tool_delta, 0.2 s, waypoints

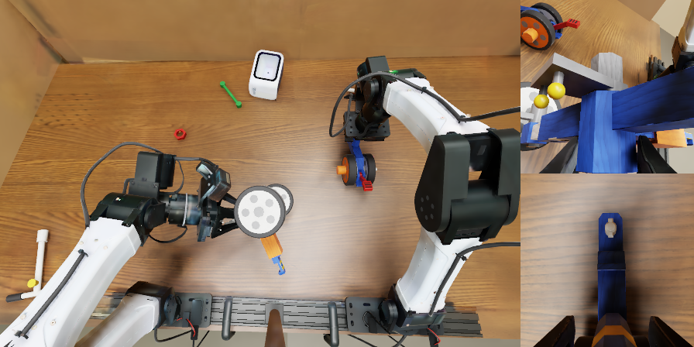R 224 675 379, 0 99 13, 100 0 0, 47. L -59 551 142, 93 37 1, 19 -45 -87, 33. Camera 748, -4 92 38, 100 5 0

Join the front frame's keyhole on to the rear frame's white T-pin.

R494501506500498499501 L500500500500500500479
